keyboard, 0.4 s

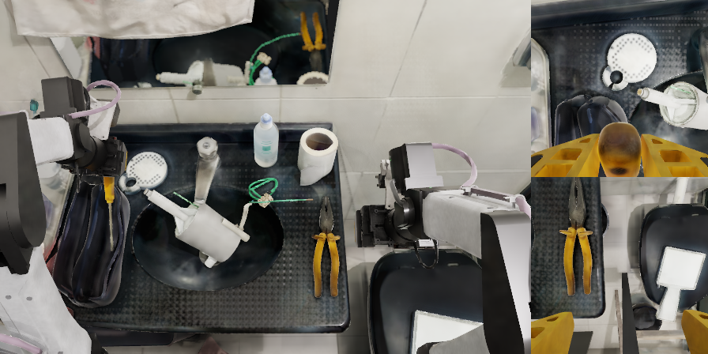R 211 816 308, 0 97 25, 100 0 1, 71. L -289 819 449, 2 92 38, 100 1 -8, 24. Camera 1027, 0 89 45, 100 0 0

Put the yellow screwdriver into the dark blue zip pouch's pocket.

L> a2 f29 s14 k4 x24
